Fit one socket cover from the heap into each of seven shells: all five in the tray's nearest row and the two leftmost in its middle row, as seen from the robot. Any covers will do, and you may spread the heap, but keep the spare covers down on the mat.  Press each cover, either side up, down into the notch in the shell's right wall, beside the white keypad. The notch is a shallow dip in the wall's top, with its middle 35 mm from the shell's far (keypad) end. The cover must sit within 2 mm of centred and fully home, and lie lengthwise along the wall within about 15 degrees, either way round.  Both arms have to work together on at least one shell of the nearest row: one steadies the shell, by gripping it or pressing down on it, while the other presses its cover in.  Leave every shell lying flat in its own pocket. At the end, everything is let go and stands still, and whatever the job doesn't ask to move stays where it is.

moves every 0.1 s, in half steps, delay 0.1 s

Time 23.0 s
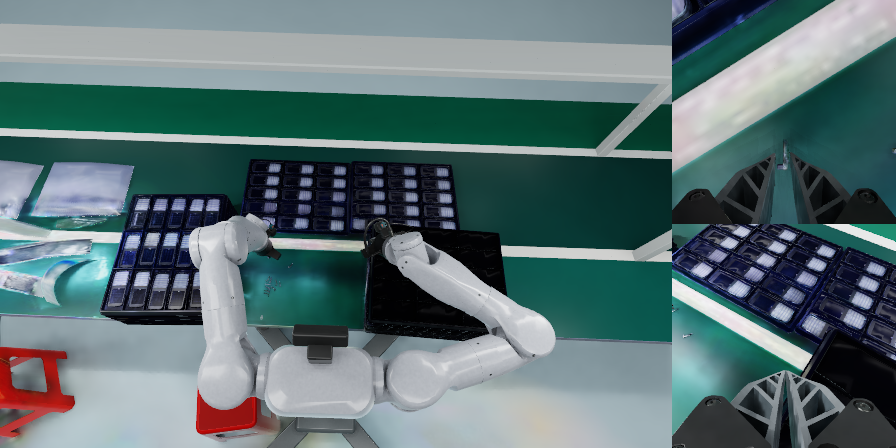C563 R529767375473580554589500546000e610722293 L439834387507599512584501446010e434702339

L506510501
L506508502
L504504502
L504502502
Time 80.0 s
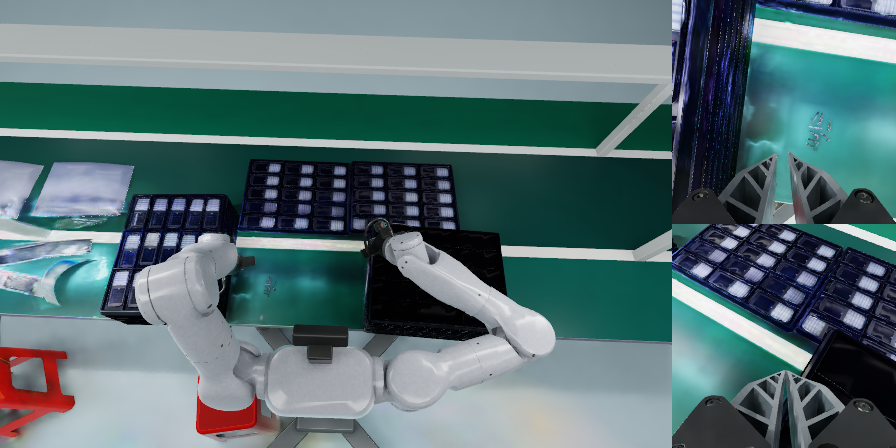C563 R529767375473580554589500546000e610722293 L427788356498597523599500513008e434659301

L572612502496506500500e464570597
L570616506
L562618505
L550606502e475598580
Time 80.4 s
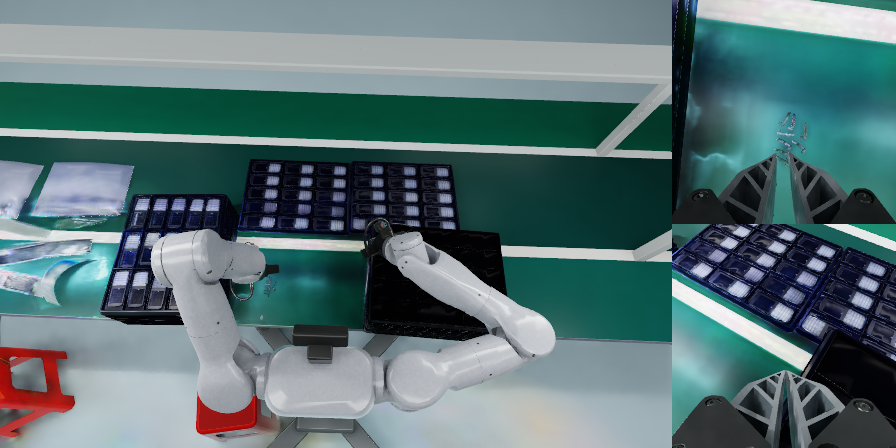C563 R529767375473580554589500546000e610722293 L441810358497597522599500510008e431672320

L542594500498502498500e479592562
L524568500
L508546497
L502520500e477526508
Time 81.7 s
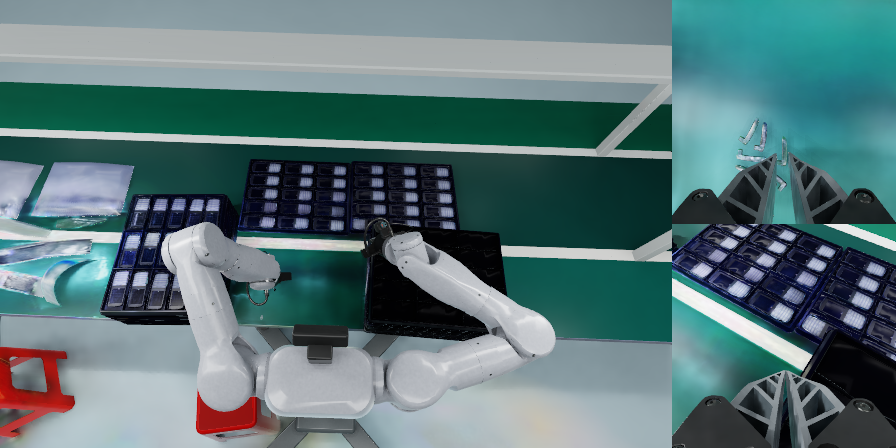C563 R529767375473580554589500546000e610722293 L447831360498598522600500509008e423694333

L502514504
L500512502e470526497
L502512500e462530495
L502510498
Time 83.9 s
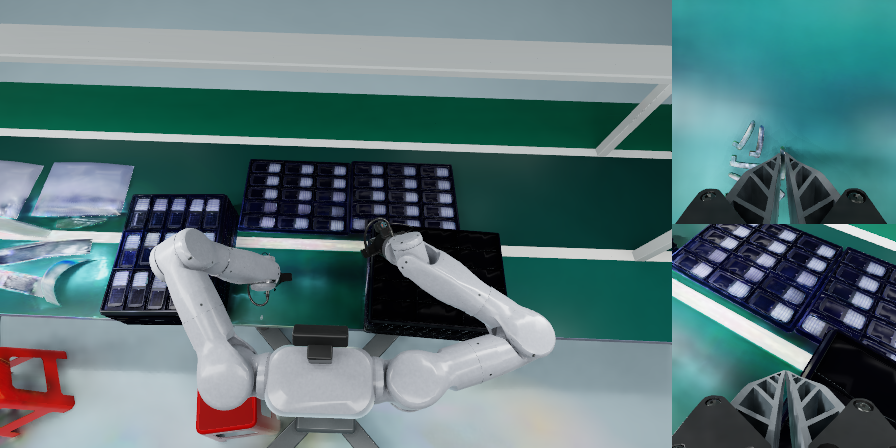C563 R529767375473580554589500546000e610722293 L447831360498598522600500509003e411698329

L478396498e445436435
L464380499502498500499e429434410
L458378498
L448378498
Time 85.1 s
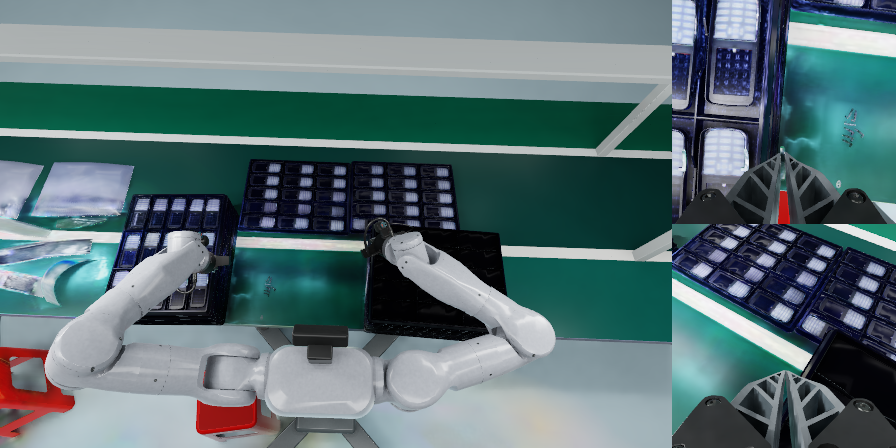C563 R529767375473580554589500546000e610722293 L404781353497598521600501510003e387680275

L370500497e496506476
L372506495e501498494
L362508490500494504499
L366512489500494502499
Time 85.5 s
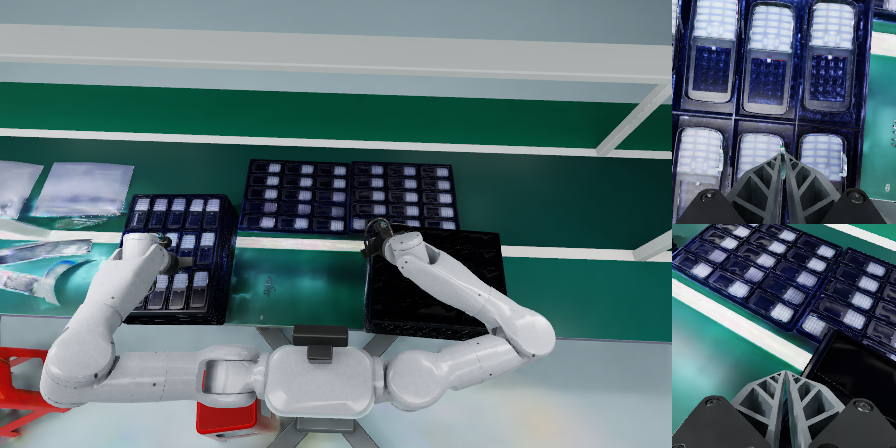C563 R529767375473580554589500546000e610722293 L374781352497598522599501511003e385683270

L372512493e494510526
L372514493e498504542
L363520486496496502499
L383524488
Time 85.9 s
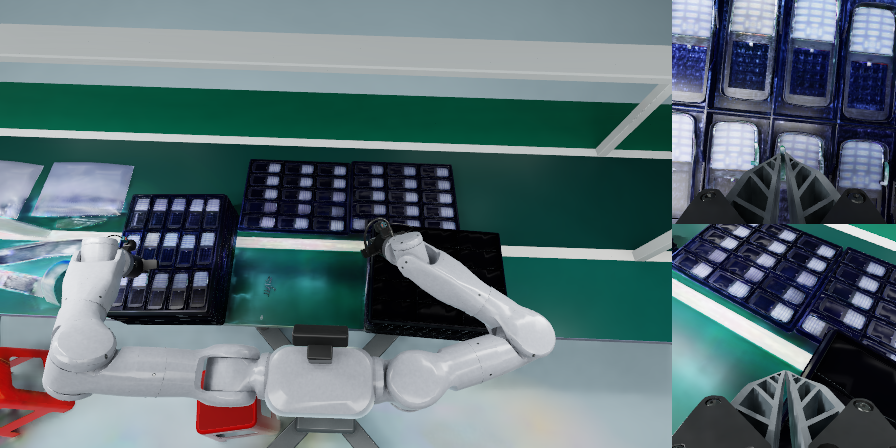C563 R529767375473580554589500546000e610722293 L352784351498598522599500511003e383686274

L402522496500494500499e488532543
L434514498e497518536
L454510496
L480504500
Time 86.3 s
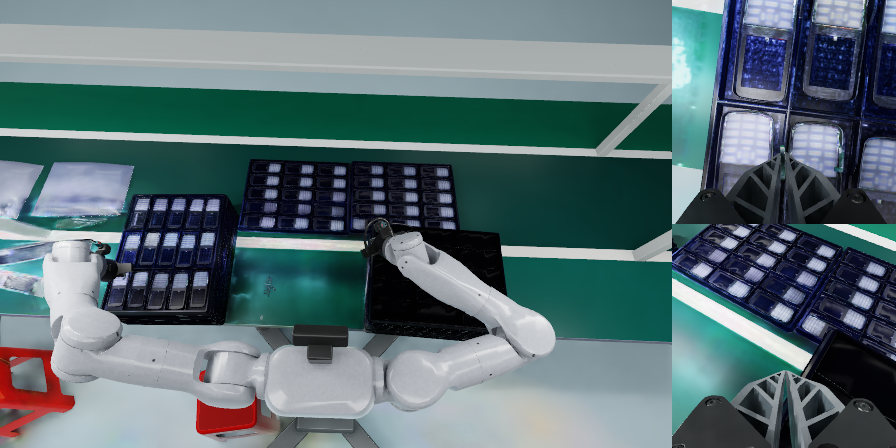C563 R529767375473580554589500546000e610722293 L334788350497598521599500514003e381692282

L494500501
L500496504
L500496504
hold
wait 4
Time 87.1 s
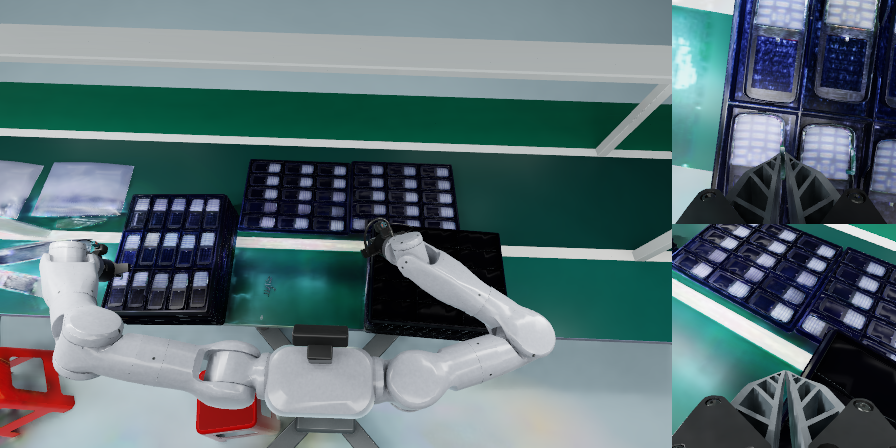C563 R529767375473580554589500546000e610722293 L333788350497598521599500514003e380694283

hold
L500516500
L502528502
L502526502
L502518502
L500518500
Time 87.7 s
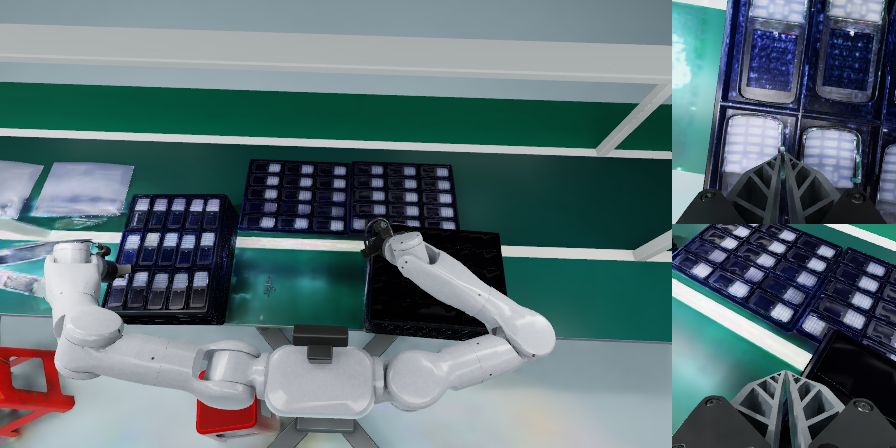C563 R529767375473580554589500546000e610722293 L333792350497598521599500514003e379696283

L500518500e501500508
L502516500e503498510
L498508498
L498508500
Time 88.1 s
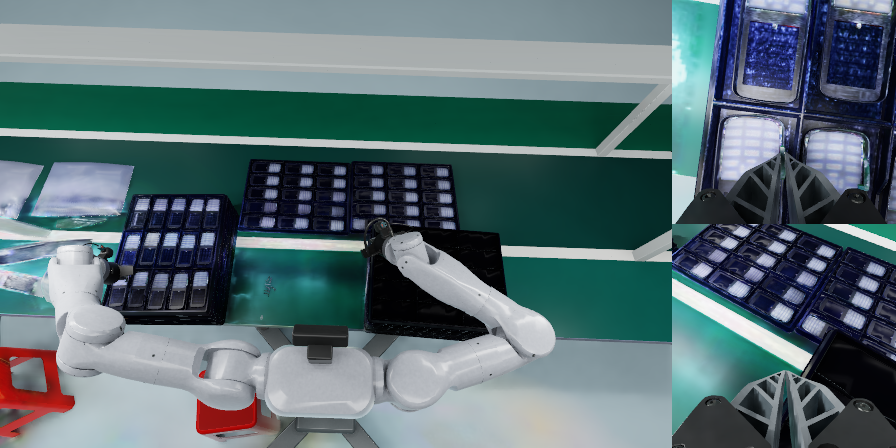C563 R529767375473580554589500546000e610722293 L333795350498598521599499514003e379696284

L500510502
L500508500
L500508498
L500510498
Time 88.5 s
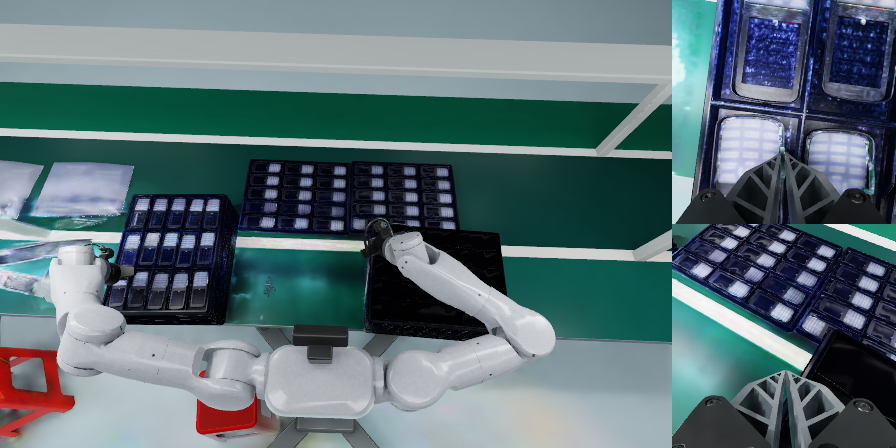C563 R529767375473580554589500546000e610722293 L333796350497598521599500514003e379697285

L500508498
L500508498
L500506498
L500506498
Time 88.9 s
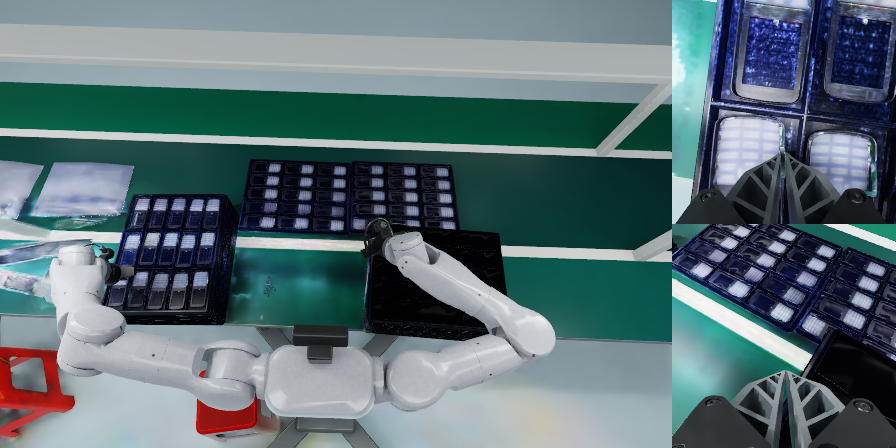C563 R529767375473580554589500546000e610722293 L333797350497598522599500514003e379697285

L500504498
L502504498
L502504498
L500504498
L500504498
L502504498
L502504498
L500504498
L500504498
L502500498
L500496500
L500496500500500500514
L500498500500500500508
hold
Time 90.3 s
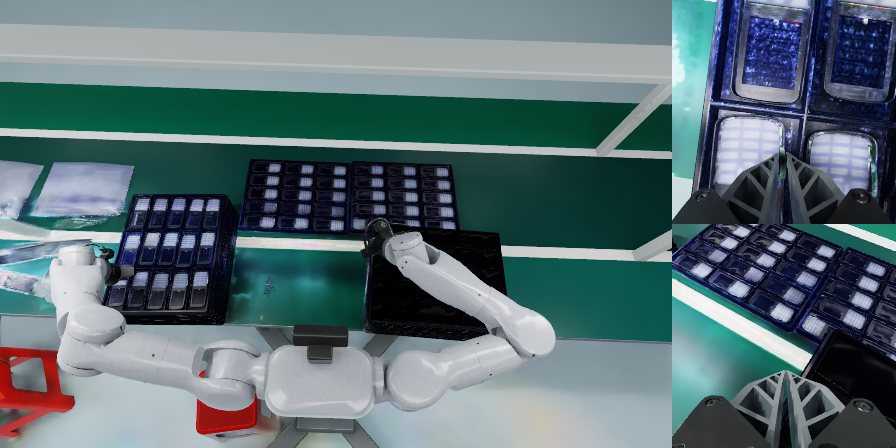C563 R529767375473580554589500546000e610722293 L333797350497598522599500514008e379697285

hold
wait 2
L502478500
L502458500
L534440505
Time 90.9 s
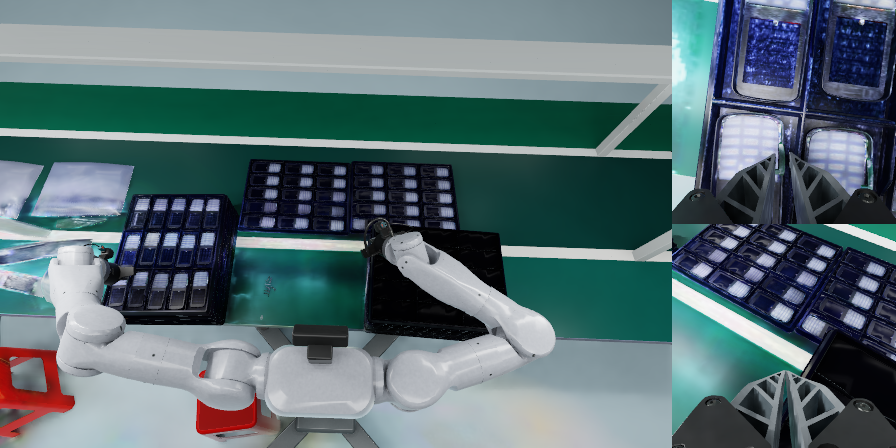C563 R529767375473580554589500546000e610722293 L333794350498598521599499514009e380695284

L566432504
L600444506502502502500e542418475
L616464508502504502500e546424478
L626478501500508500500
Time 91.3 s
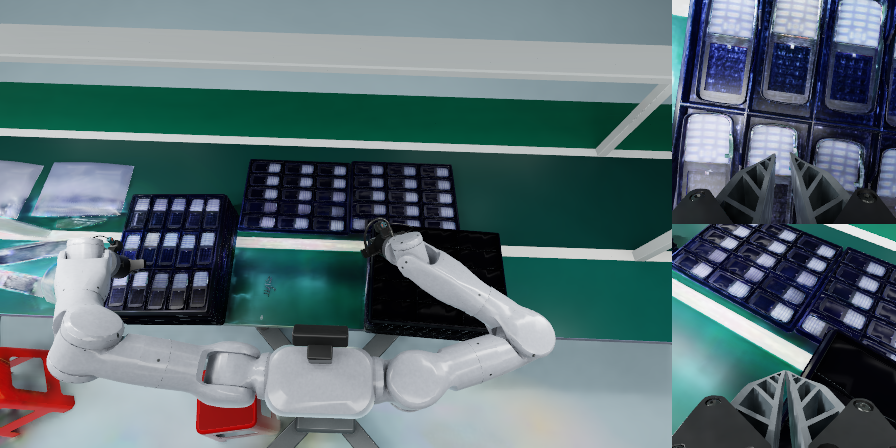C563 R529767375473580554589500546000e610722293 L348784352497597522599500514009e386683280

L628482503502508500500
L628484507502506500500
L630484509502508500500e544454498
L630484509504508502500e546454504
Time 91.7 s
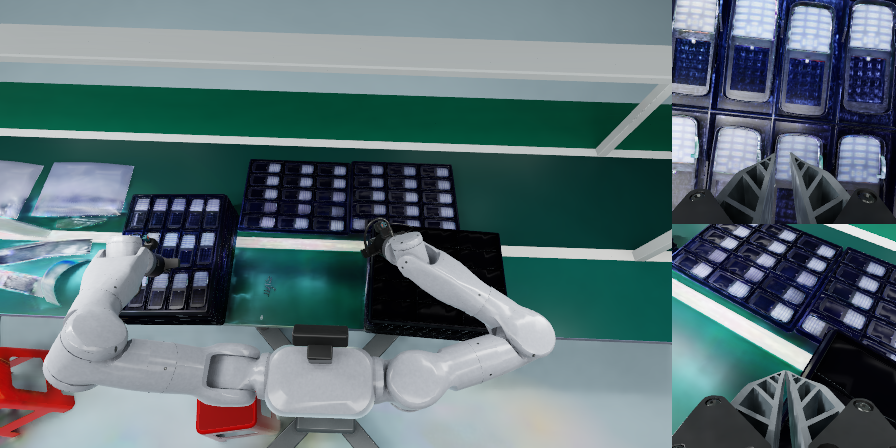C563 R529767375473580554589500546000e610722293 L378780353499597524599499510009e394672277

L626488503502508502500
L628494505500508500500
L628496509502508502500
L626518507502508502500
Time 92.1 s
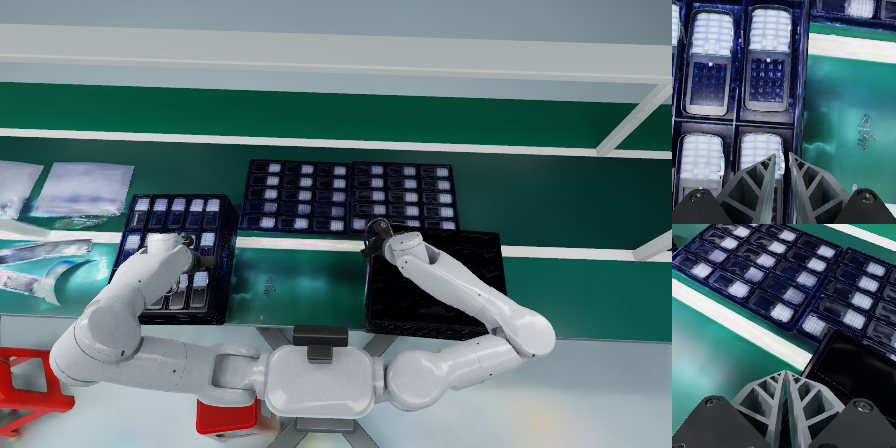C563 R529767375473580554589500546000e610722293 L401778354499597526600499508009e401666279

L624534506500508502500
L612560505498508500500
L602580509500510500500
L582604505498508500500
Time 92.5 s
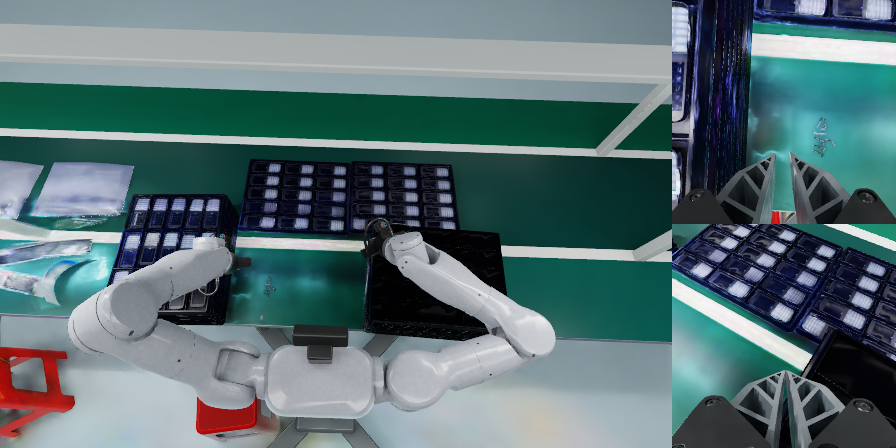C563 R529767375473580554589500546000e610722293 L427789358499596528600500503009e406668294

L566616504498508500500
L554622505498506500500
L550624504498506500500
L538610501498506502500
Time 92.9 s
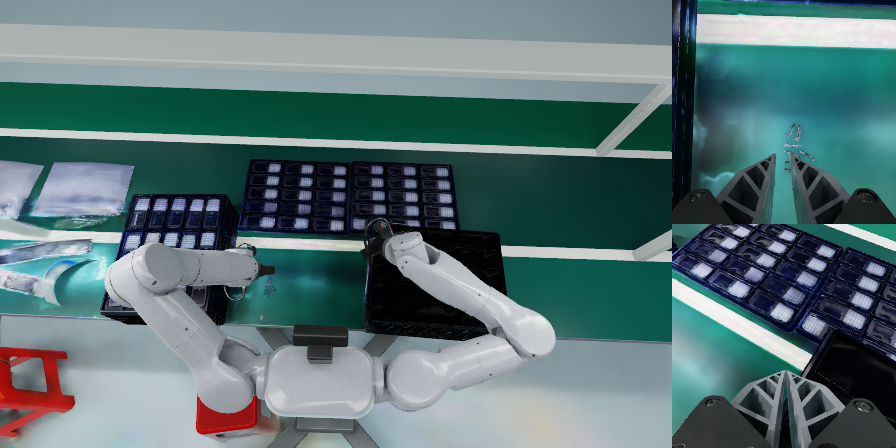C563 R529767375473580554589500546000e610722293 L438809360501596530600499499009e408678314

L530598499498506502500
L516568499500506500500
L506546497500506500500
L500522500
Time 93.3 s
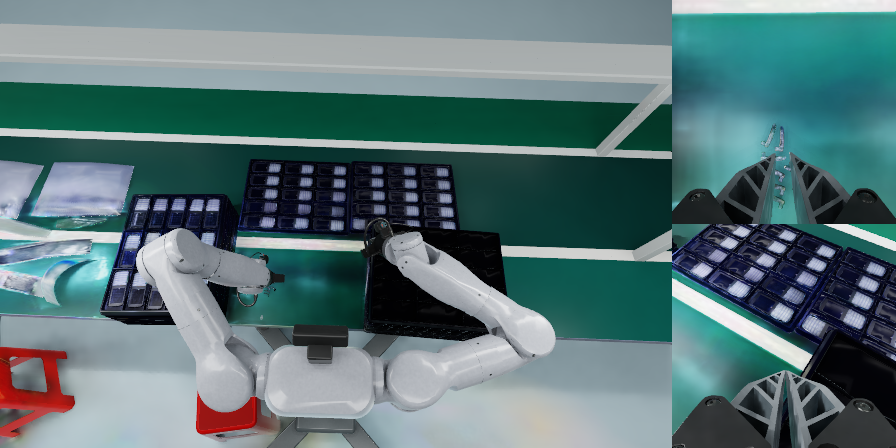C563 R529767375473580554589500546000e610722293 L443826360502596529600500495009e412691327

L502508500
L502500504
L502500504
hold
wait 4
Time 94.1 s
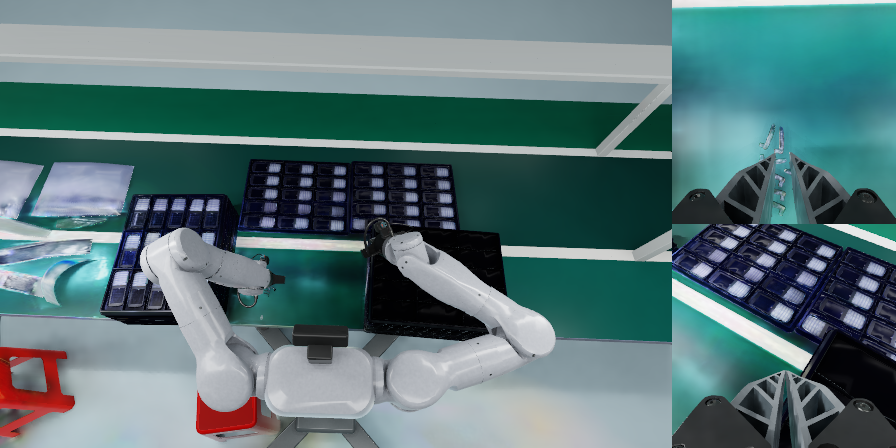C563 R529767375473580554589500546000e610722293 L443828360502596529600500495009e413694329

L501510508
L501518514
L501520512500498500500
L501518510
L501514508
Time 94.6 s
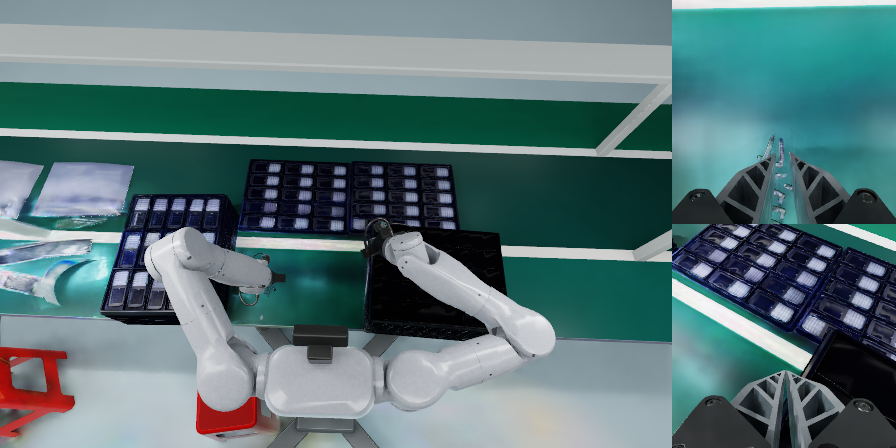C563 R529767375473580554589500546000e610722293 L443831363502595530600500495009e414696330

L500508504
L500508500
L500512500
L500512500
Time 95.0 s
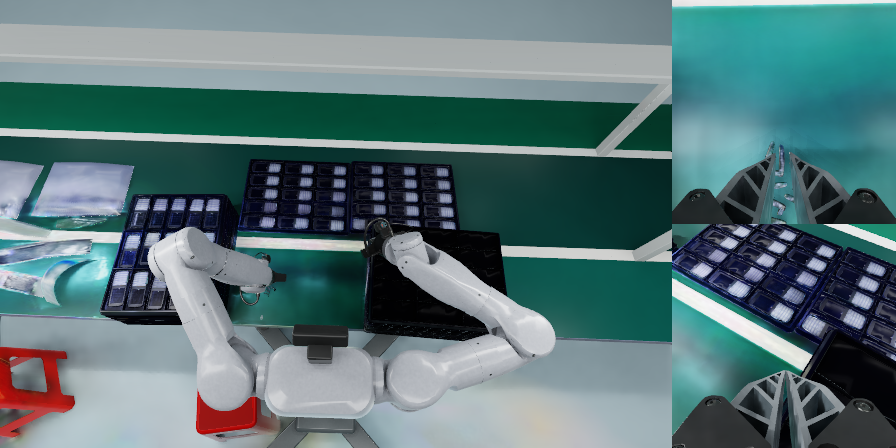C563 R529767375473580554589500546000e610722293 L443833364501595530600500495009e415698332

L500510498
L500508500
L500504500
hold
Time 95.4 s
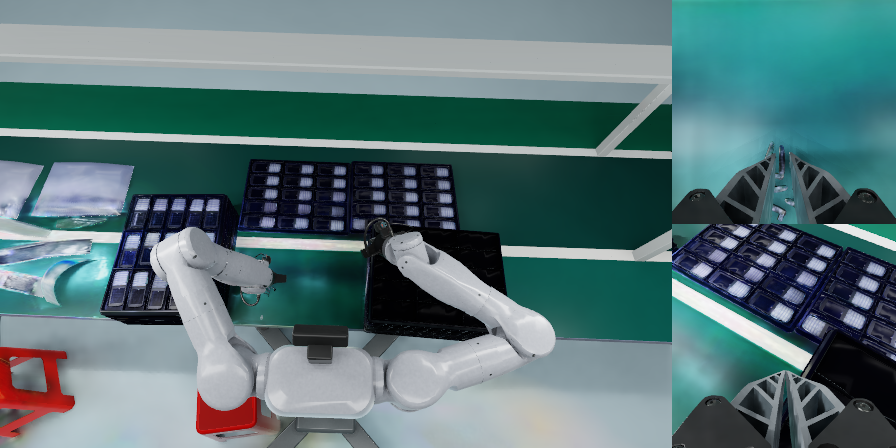C563 R529767375473580554589500546000e610722293 L443835364501596530600500495009e415700332

hold
hold
L502500500500498500491
L502500500500498500491
hold
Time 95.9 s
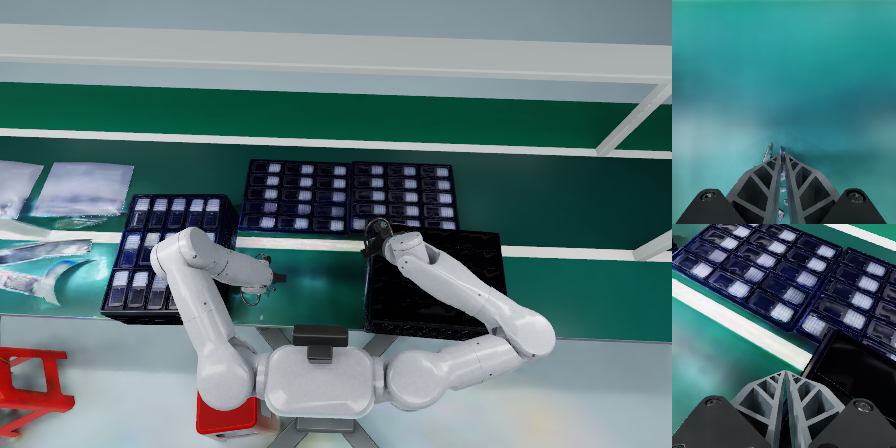C563 R529767375473580554589500546000e610722293 L443835364501595530600500496003e415700332

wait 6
L500480500
L500462500
L490426505
L481402508
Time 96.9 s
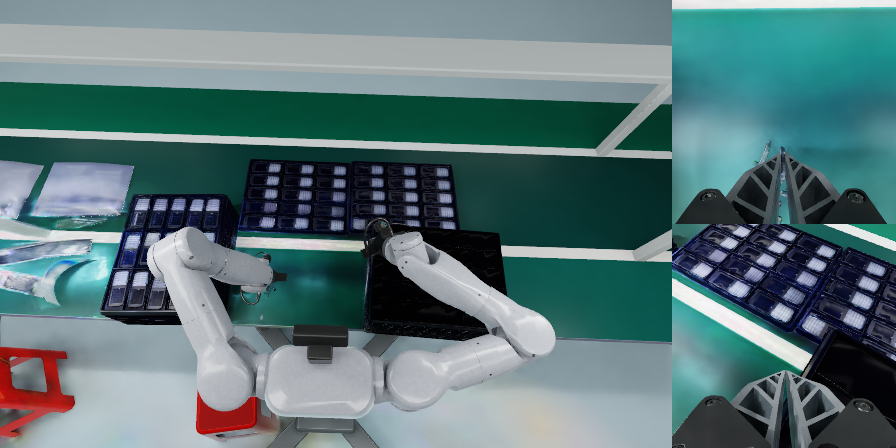C563 R529767375473580554589500546000e610722293 L443829363501596529600500496003e414695329

L468384519502496500499
L460378523502494500499
L454378526504494500499
L451380528504496498499
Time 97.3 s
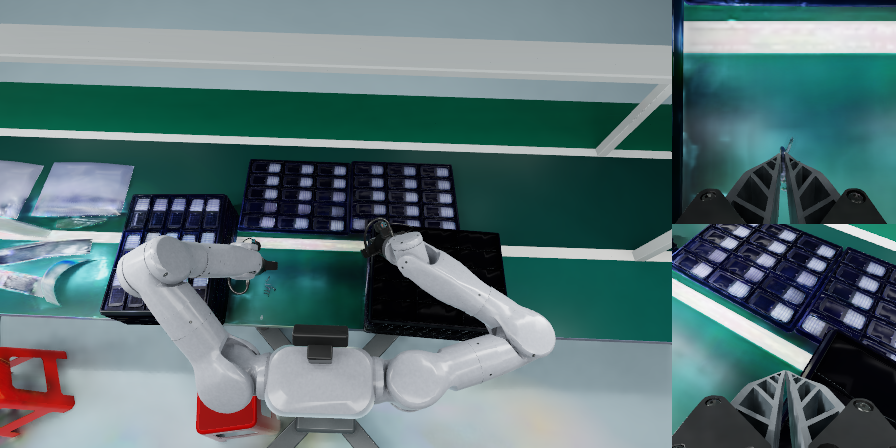C563 R529767375473580554589500546000e610722293 L437807366500596528600501498003e409679316

L439388529
L425396532504494500499
L403418532504494500499
L391436531504494500499
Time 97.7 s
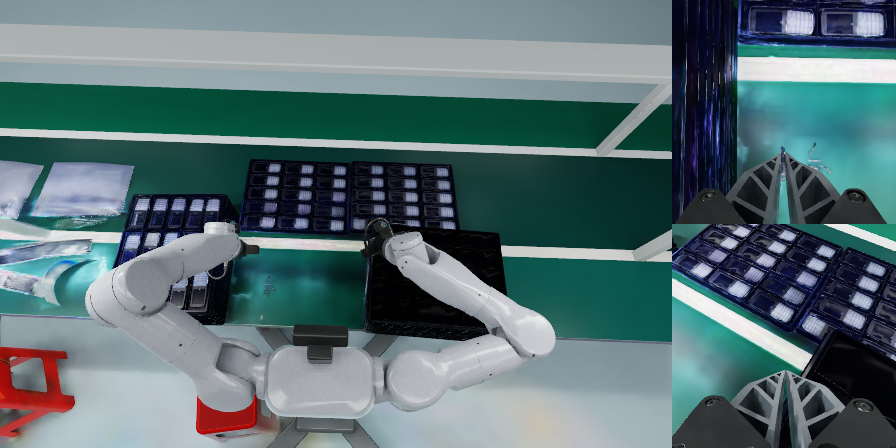C563 R529767375473580554589500546000e610722293 L424786370500596528600500499003e405670300

L377462526502492500499
L375480526502494498499
L374498521502494498499
L372508519500494500499
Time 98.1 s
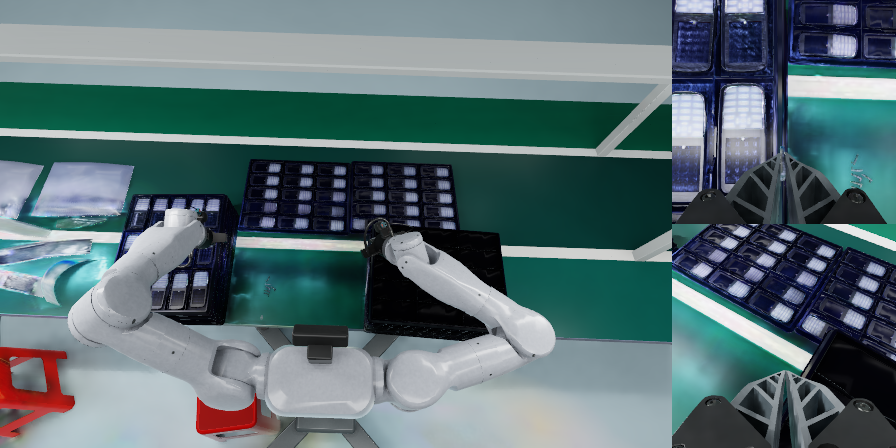C563 R529767375473580554589500546000e610722293 L400779376499595530600500501003e398673294

L372516515498494500499
L372520515500492500499
L372524513500492500499
L375526511498494500499e487544539
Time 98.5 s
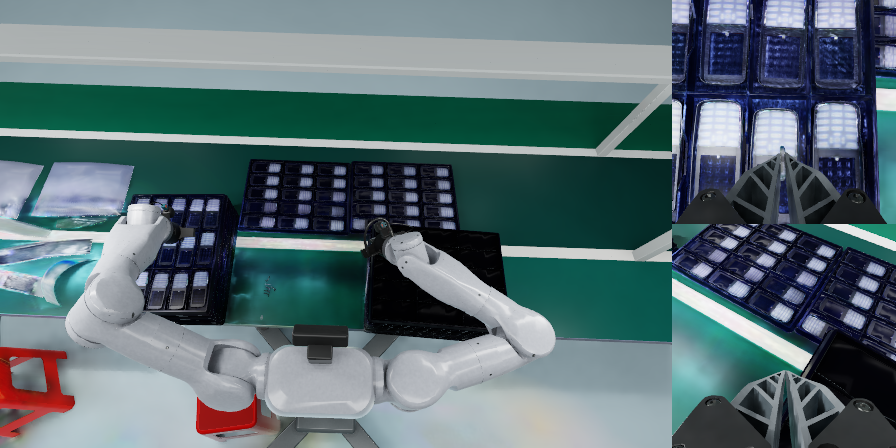C563 R529767375473580554589500546000e610722293 L374782380498595530600500504003e392681296

L391526511e494542544
L403526508500494502499
L435520505
L458514502498496500499
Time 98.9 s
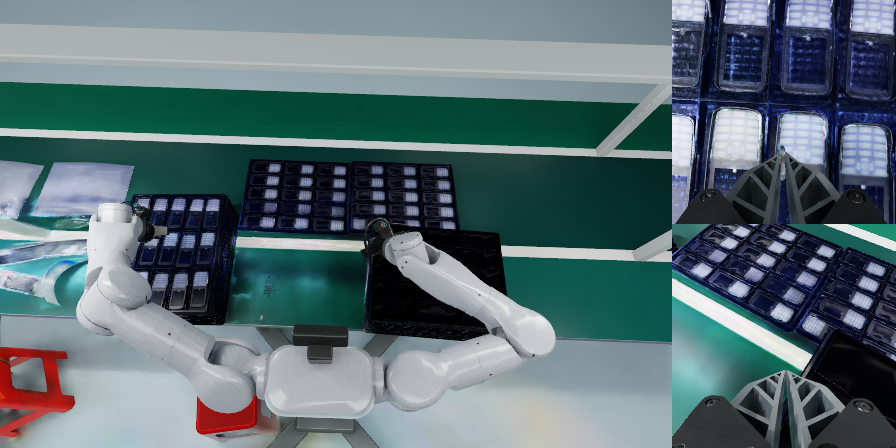C563 R529767375473580554589500546000e610722293 L354786383498595530600500507003e390689303

L480508502
L490504497
L498502498
hold
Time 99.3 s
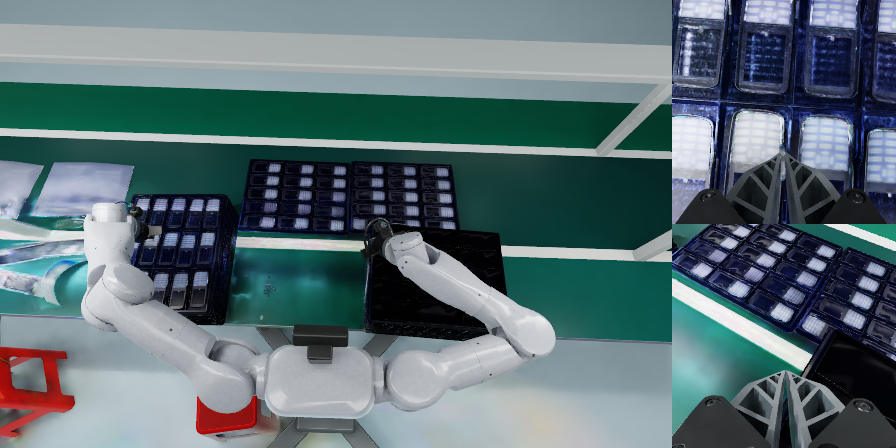C563 R529767375473580554589500546000e610722293 L350787383497596529600500508003e389692305

hold
hold
L500508504
L501516512
L501514510
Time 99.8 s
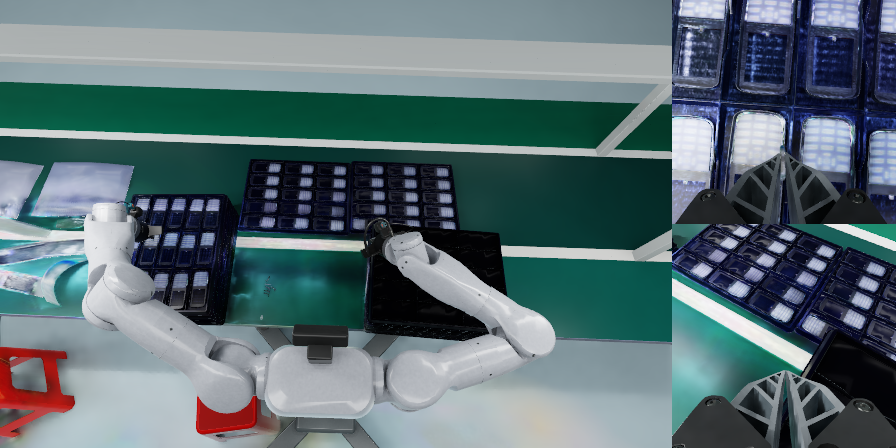C563 R529767375473580554589500546000e610722293 L350788384497596529600500508003e389693306

L500514504
L500514502
L500514500
L500514500
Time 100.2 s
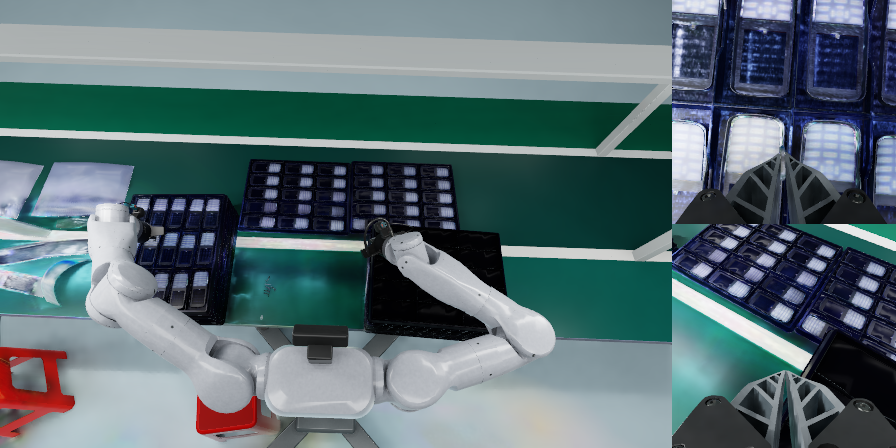C563 R529767375473580554589500546000e610722293 L350791384498596529600500508003e389695308

L500514502
L500512502
L500510500
L500510500
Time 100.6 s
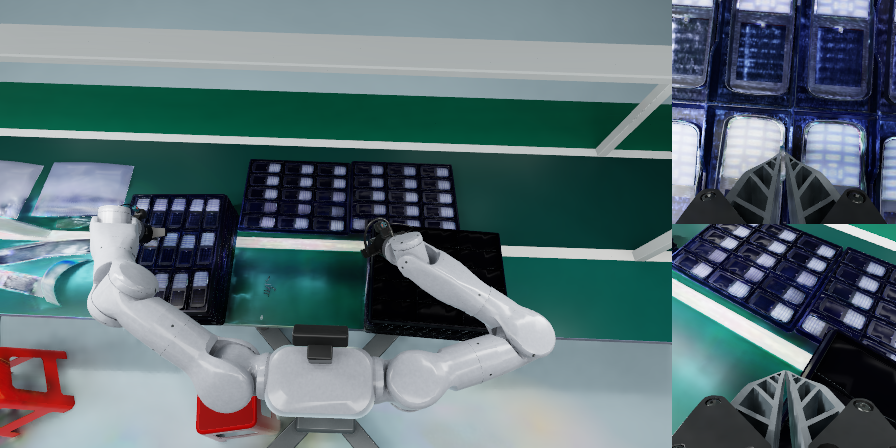C563 R529767375473580554589500546000e610722293 L350793385498596529600500508003e389696308

L500506500
hold
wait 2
L498504500
L494504499
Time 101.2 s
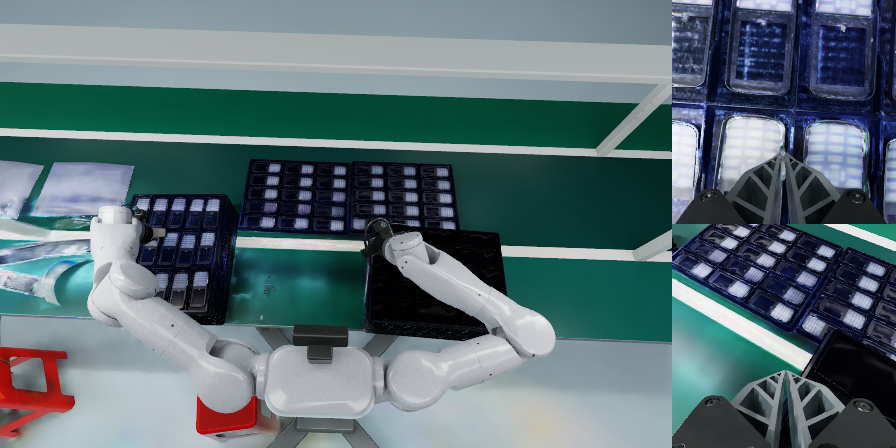C563 R529767375473580554589500546000e610722293 L350794385497596529600500508003e389697308

L492504499
L492502501
L496506502
L498510500
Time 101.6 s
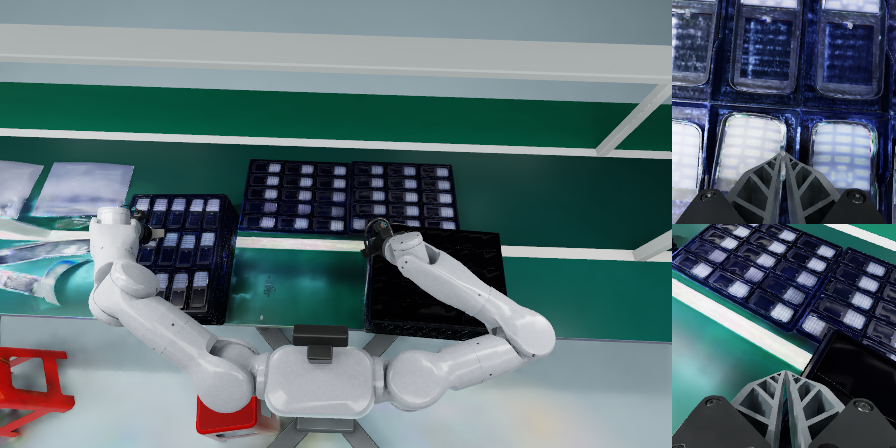C563 R529767375473580554589500546000e610722293 L349795385498596529600500508003e389698309

L498510500
L498508500
L498512498
L498510498
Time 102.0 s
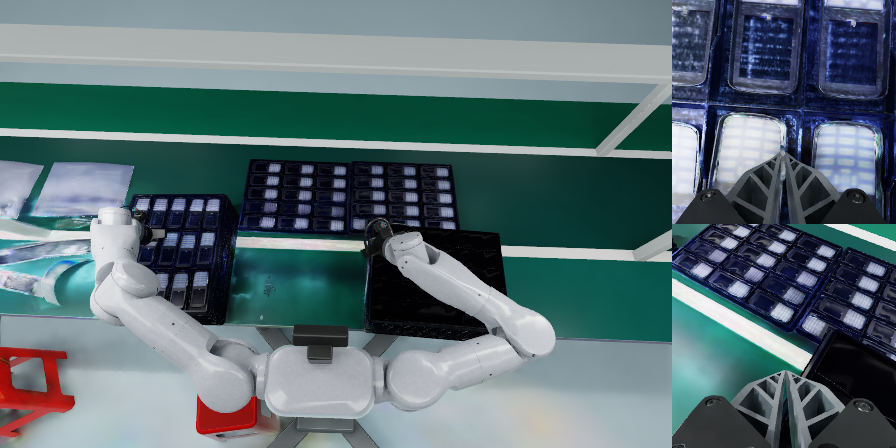C563 R529767375473580554589500546000e610722293 L349797385498596529600500508003e389698309

L498506498
L498506496
L498506496
L498506496
L498506496
L498506496
L498506496
L498506496
L498506496
L498506496
L498506496
L498506496
L500502498
L500498498
L500498498500500500514
L500500498500500500507
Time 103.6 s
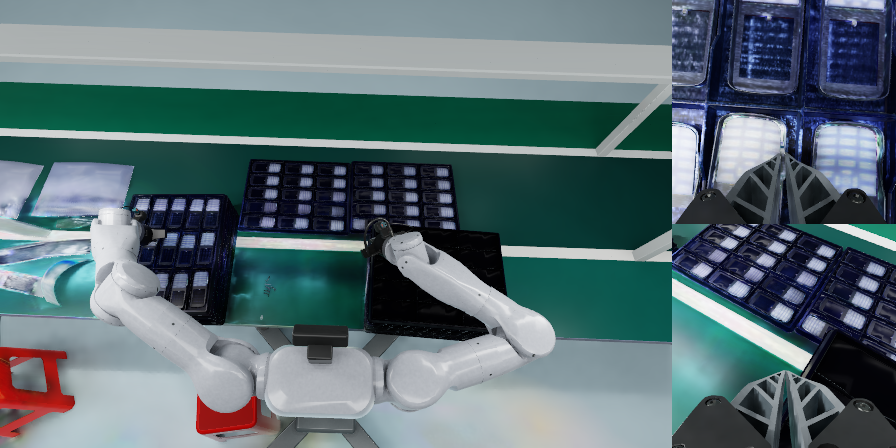C563 R529767375473580554589500546000e610722293 L349797385498596530600500508004e389699309

hold
hold
hold
hold
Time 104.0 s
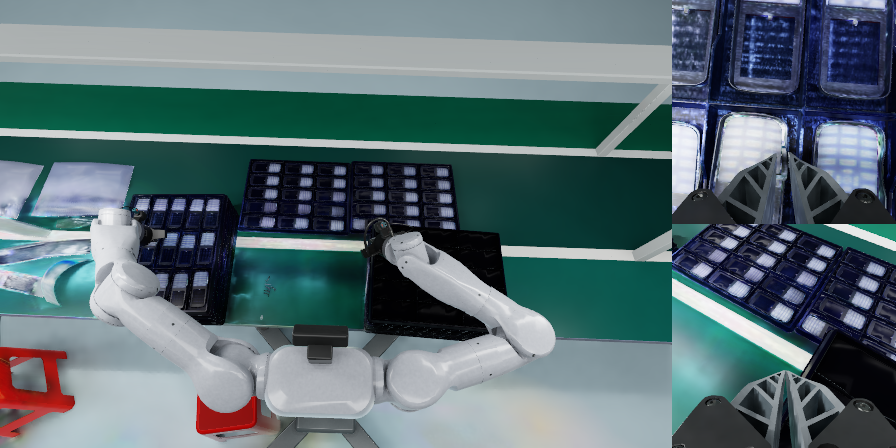C563 R529767375473580554589500546000e610722293 L349797385497596530600500508008e389698309

hold
L500480500
L500460500
L530440499
L563430493
L599442488502506500500
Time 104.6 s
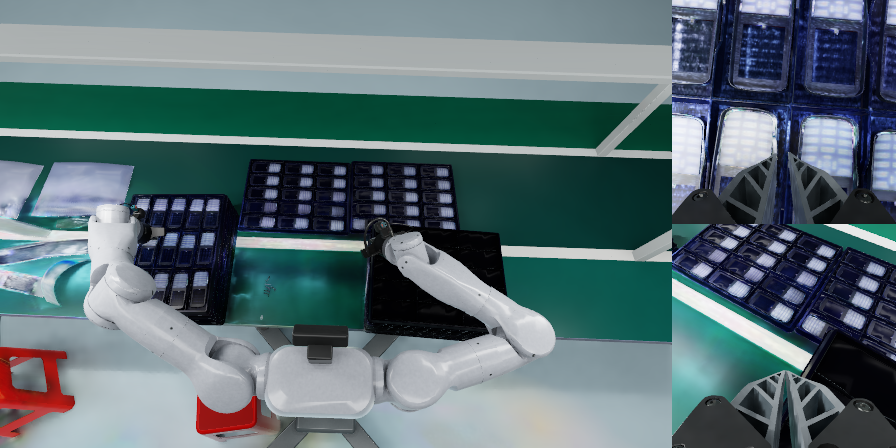C563 R529767375473580554589500546000e610722293 L355787383498596529600500509008e390691304

L618460484504512500500
L626472481502514498500
L624476480502514500500e534442475
L624480480502514500500e540444481
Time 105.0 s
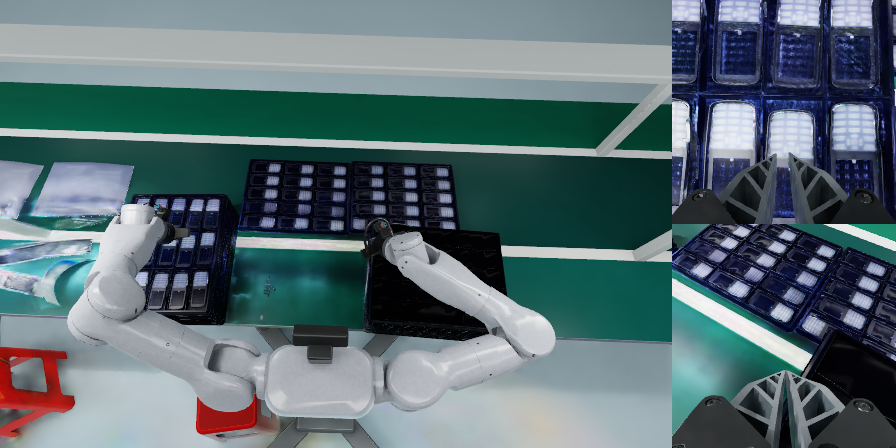C563 R529767375473580554589500546000e610722293 L380781380501595531600499501008e393679296

L623484474500514502500
L622486476502514502500
L626488479502516500500
L624508476502516500500
